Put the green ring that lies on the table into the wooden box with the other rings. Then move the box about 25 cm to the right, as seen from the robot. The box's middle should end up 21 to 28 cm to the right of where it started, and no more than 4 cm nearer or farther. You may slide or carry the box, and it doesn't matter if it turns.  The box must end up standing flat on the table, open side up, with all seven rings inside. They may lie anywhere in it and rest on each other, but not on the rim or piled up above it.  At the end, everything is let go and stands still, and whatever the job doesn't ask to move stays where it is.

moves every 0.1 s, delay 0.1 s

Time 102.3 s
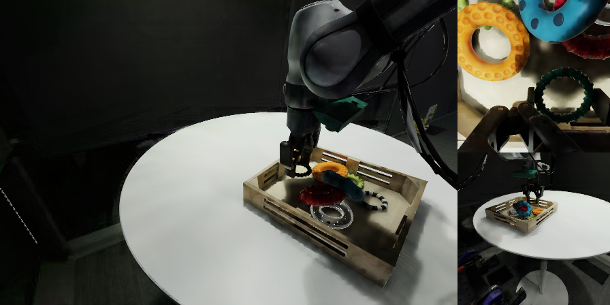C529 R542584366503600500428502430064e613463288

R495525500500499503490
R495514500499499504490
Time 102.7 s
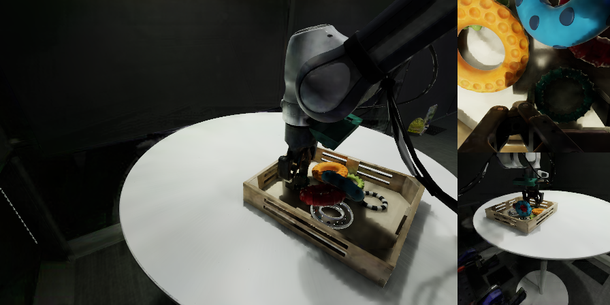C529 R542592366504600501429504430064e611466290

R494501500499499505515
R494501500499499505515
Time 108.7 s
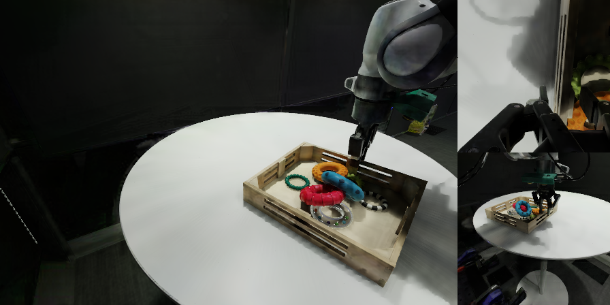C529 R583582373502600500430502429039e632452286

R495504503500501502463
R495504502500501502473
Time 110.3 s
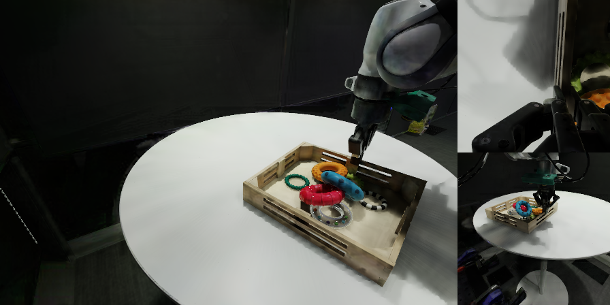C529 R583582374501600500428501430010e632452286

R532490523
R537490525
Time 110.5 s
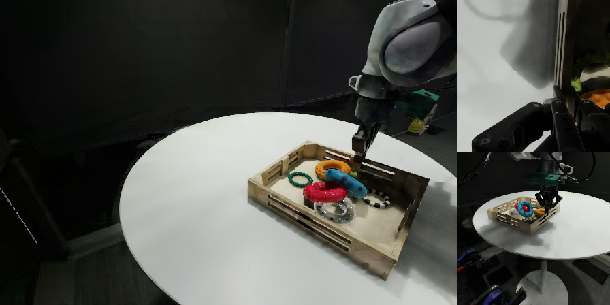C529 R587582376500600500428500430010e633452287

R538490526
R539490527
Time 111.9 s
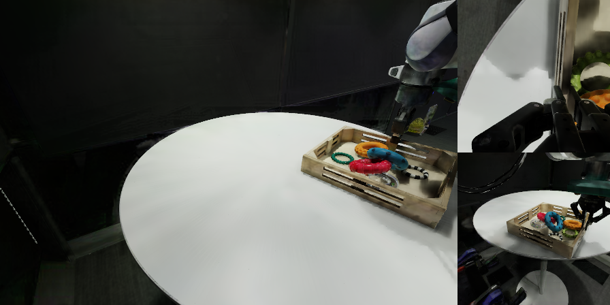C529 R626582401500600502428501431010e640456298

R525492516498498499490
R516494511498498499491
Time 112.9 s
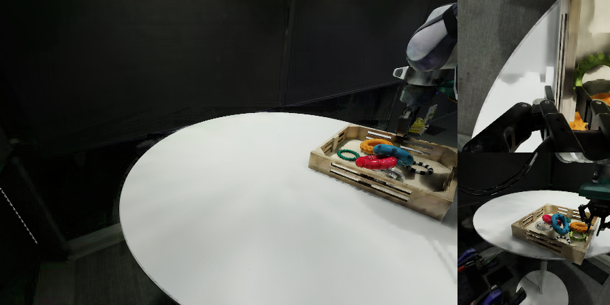C529 R633584405500600501428501431034e640458302

R504494502
R503495499
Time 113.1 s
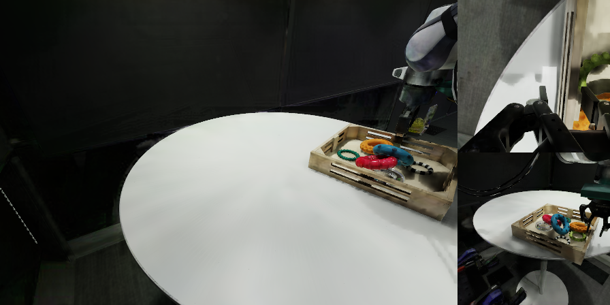C529 R633584406500600502428501430041e640459302

R502496498
R501498498
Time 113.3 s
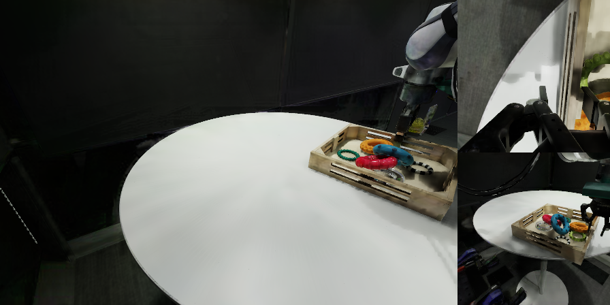C529 R634583406500600501429501430041e640459302

R500499498
R500499498
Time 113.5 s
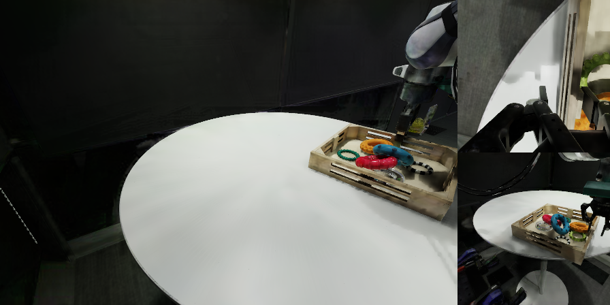C529 R634583406500600501429501430041e640459302

hold
hold
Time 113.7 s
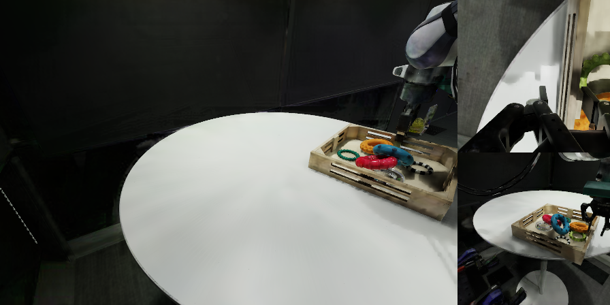C529 R634583406500600500429500430041e640459302

R500492499
R500484499
R500470499
R500457498
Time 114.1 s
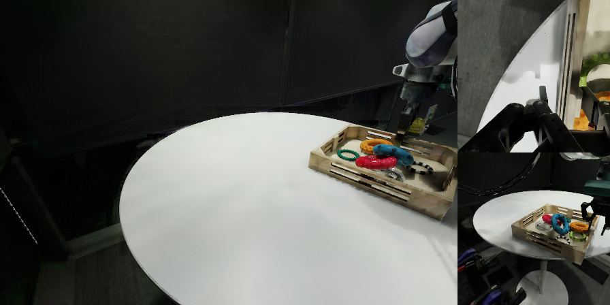C529 R634581406501600500429500429041e641458302

R500447497
R499441496
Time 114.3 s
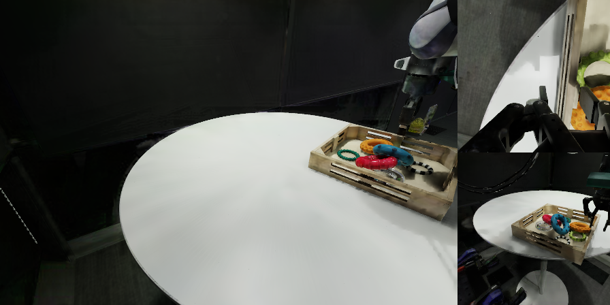C529 R634576407501600500430500429041e642457300

R498457495
R498475495
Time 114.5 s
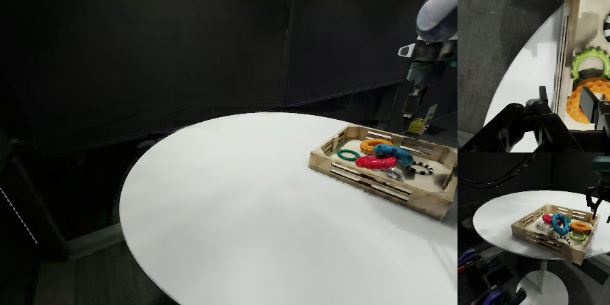C529 R634567407500600500430500428041e643455297

R498491496
R499500497
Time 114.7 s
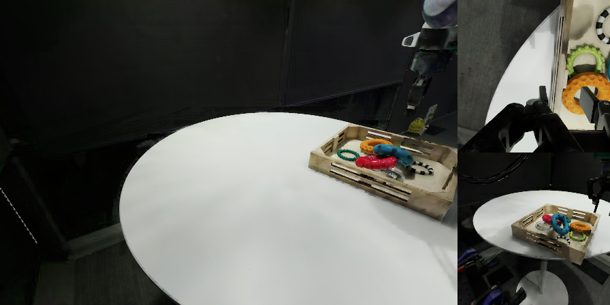C529 R634563407499600500430500428041e645453295

R499502497
R499502498
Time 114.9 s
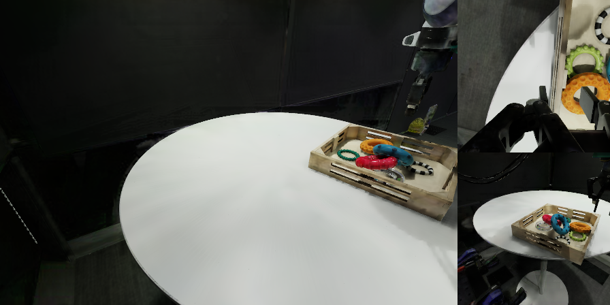C529 R634562406500600500430500429041e645453295

R499502498
hold
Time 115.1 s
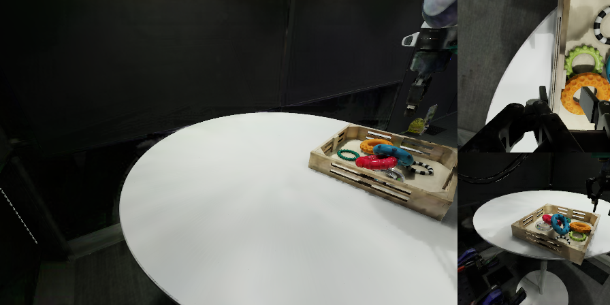C529 R634563406501600500429500429041e644453295

hold
hold
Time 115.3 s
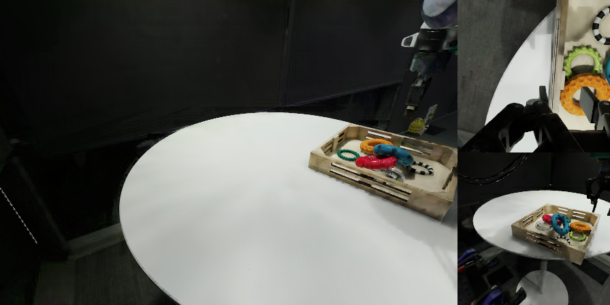C529 R633563406501600500429500430041e644453294

hold
hold
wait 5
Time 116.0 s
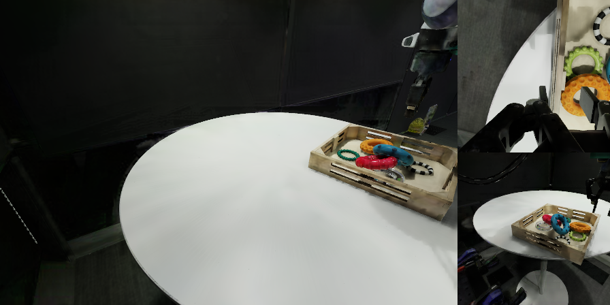C529 R634563406501600500429501430041e644453294

hold
hold
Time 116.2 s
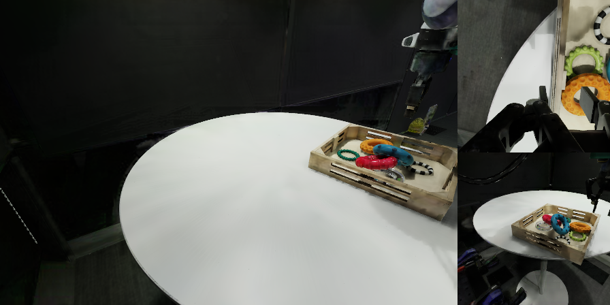C529 R634563406501600500429501430041e644453294

hold
hold
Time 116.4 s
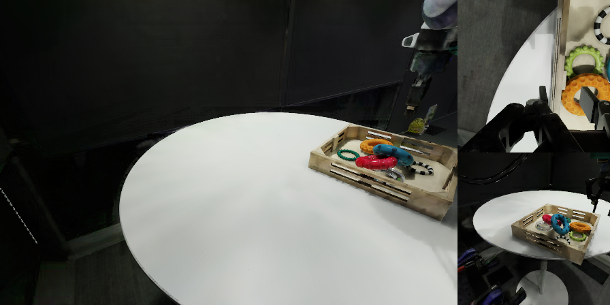C529 R634563406501600500429501430041e644453294

hold
hold
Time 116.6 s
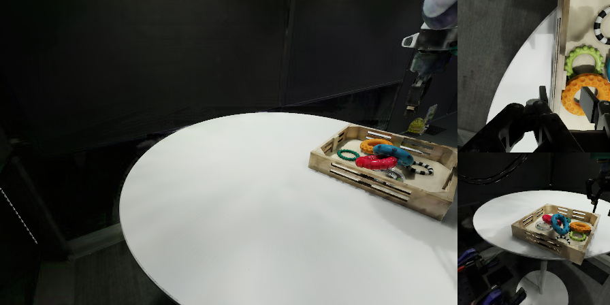C529 R634563406501600500429501430041e644453294

hold
hold
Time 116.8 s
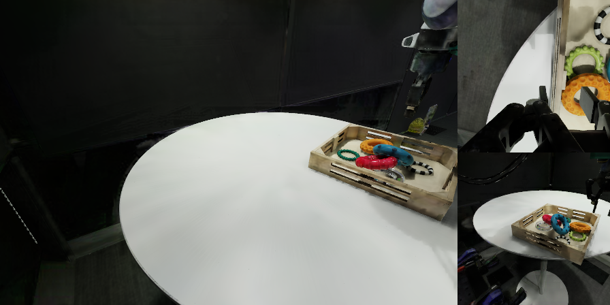C529 R634563406501600500429501430041e644453294

done
